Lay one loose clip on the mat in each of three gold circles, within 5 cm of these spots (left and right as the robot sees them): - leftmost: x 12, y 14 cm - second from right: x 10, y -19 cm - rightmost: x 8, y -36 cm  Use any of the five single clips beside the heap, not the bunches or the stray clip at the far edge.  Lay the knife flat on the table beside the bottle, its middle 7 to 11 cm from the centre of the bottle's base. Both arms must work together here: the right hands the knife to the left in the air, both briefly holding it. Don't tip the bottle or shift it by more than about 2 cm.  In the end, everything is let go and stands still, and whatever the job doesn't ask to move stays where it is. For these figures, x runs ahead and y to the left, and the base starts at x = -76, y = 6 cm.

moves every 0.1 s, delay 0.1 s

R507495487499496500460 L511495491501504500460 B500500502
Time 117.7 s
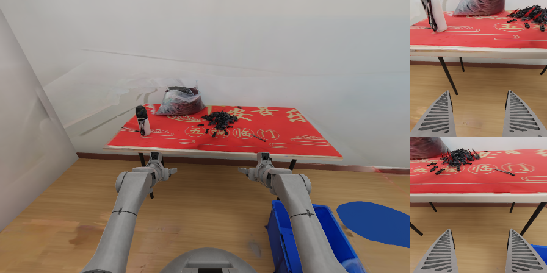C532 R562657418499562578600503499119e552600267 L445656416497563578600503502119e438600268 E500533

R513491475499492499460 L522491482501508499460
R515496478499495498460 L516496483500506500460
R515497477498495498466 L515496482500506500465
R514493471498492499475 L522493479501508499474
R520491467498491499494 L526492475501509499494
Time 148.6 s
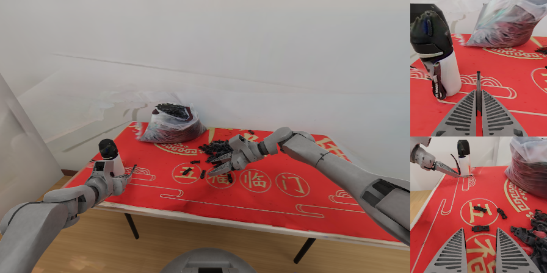C533 R507640393423561518522499597068e593581295 L415640383501556583600500499009e413593230 E500533

R488509503 L500508502
R489507503 L500507502
R490509503 L500507502
R489509502499499500500 L500506501500500500492
R491506502 L501505501
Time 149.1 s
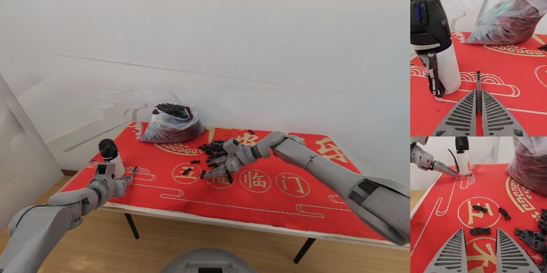C533 R502645395423561518522500597068e588582297 L414644384500556583600501499009e413593231 E500533

R494502501 L501503501
R496502501 L501503501
R496504501 L501503501
R495503501 L501503500
R496503501 L501503500
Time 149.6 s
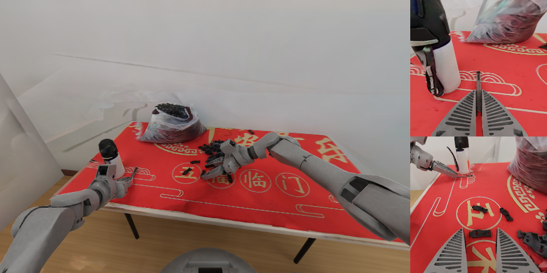C533 R499647396423561517522500598068e585582298 L414645384500556583600501499009e413593231 E500533

R496503501 L501503500
R496503501 L501503500
R496502501 L502503500
R498501500501499500460 L502502500500500500525
R499500500501499500460 L502501500500500500525
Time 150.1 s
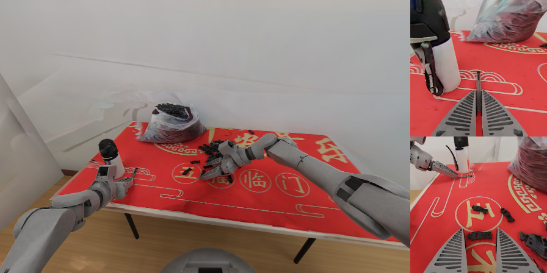C533 R498649396423561517521500598059e583582299 L414647384500556583600501499011e413593231 E500533

R500500500500500500460 L501500500500500500520
R500500500499500500460
R500500499499500500460
R500500499500500500460
hold
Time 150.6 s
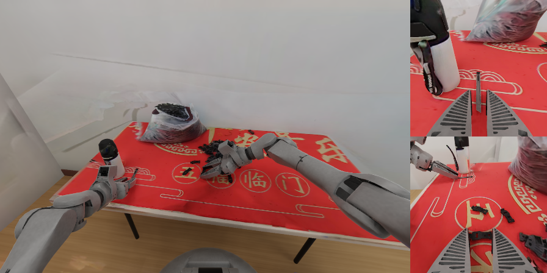C533 R497649396423561517521499598050e583582299 L414647384500556583600501499032e414593231 E500533

R502502500
hold
hold
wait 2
R503483499 L500487493
R506466499 L500475487
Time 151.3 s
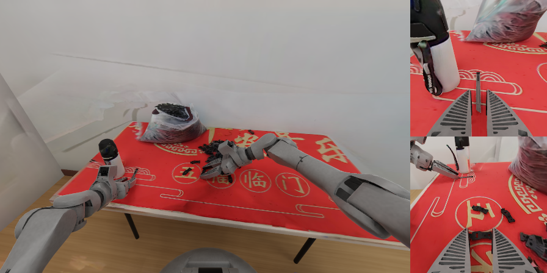C533 R498648396423562517521499598049e584582298 L414646384500556583600501499032e414593230 E500533

R519457497500505501490 L501466481
R530455496499509501490 L502461479
R538478493499512499490 L502465482
R539496493499515499490 L502472485
R531505491498512499490 L502481489
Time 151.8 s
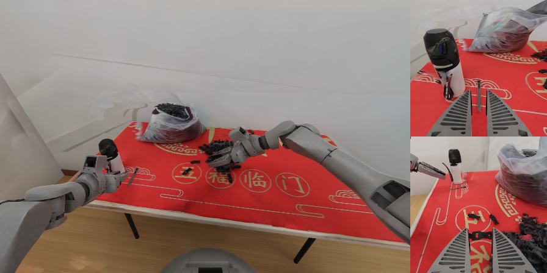C533 R510630396425560528534498594049e598581292 L414628376500556583600501500032e413592226 E500533

R531507489498512499490 L502491494
R534503492499515500490 L501498498
R529507490498512500490
R528509489498512500490 Le493495500
R533505492499514500490 Le491494499
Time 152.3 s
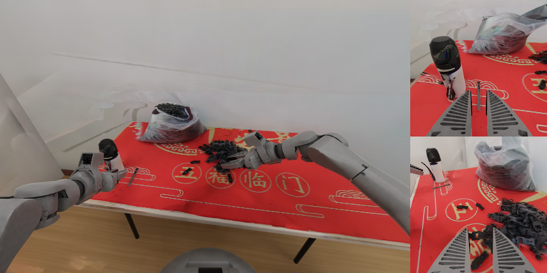C533 R526630395434561545555499583050e607584277 L415624374500556583600501499032e413592225 E500533

R528507489498512500490 L498501500
R527508489498512500490
R531505491499514500490
R526506490498511500490
R525507488498511501490 Le491493499
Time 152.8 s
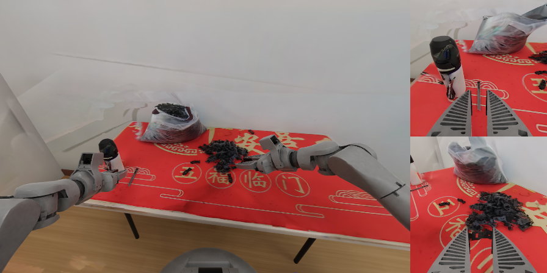C533 R543630394447561559574498567050e610587264 L414624374500556583600501499032e411590225 E500533

R531504492499514501490e489514474 Le490493499
R524507490498512501490e487514478
R520516491498511501490
R523522494500511501490
R518521494499509501490
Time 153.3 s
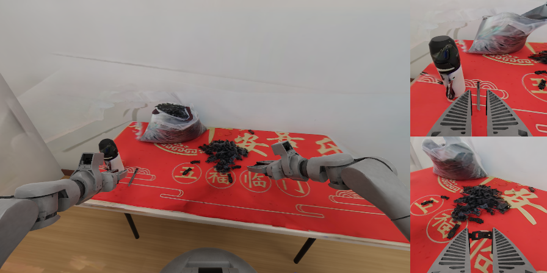C533 R557633392461561569587499550050e606592254 L415624374500556583600501499032e409589225 E500533

R509525496500505501490 Le491493500
R504531499 Le490492499
R500530498 L498500499
R499522499
R499511500500500500520
